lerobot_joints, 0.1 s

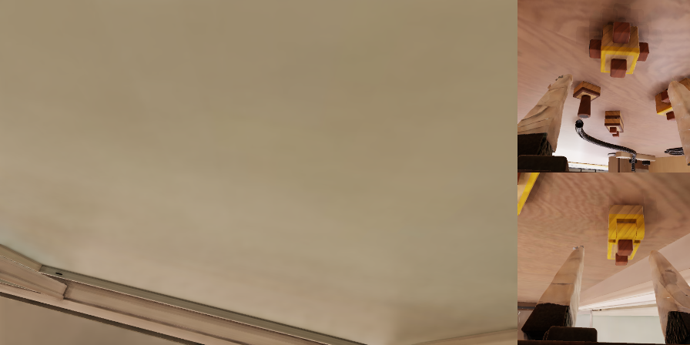R joints -23 120 -54 -50 -5 -117, 279 -559 64, 15 -48 -87, 95 30 0, 49. L joints 22 123 -29 -59 -1 69, 124 486 67, -15 30 -94, -89 -46 0, 71. Camera 521 97 952, -45 -9 -89, -19 98 0
{"right_j1.pos": -23.1, "right_j2.pos": 120.2, "right_j3.pos": -54.5, "right_j4.pos": -50.2, "right_j5.pos": -5.4, "right_j6.pos": -116.6, "right_grip.pos": 49, "left_j1.pos": 22.0, "left_j2.pos": 123.1, "left_j3.pos": -28.9, "left_j4.pos": -59.2, "left_j5.pos": -0.7, "left_j6.pos": 69.3, "left_grip.pos": 70}

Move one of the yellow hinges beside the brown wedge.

{"right_j1.pos": -23.2, "right_j2.pos": 121.6, "right_j3.pos": -55.9, "right_j4.pos": -51.2, "right_j5.pos": -5.0, "right_j6.pos": -117.1, "right_grip.pos": 50, "left_j1.pos": 21.8, "left_j2.pos": 123.3, "left_j3.pos": -28.8, "left_j4.pos": -59.2, "left_j5.pos": -0.4, "left_j6.pos": 69.1, "left_grip.pos": 71}
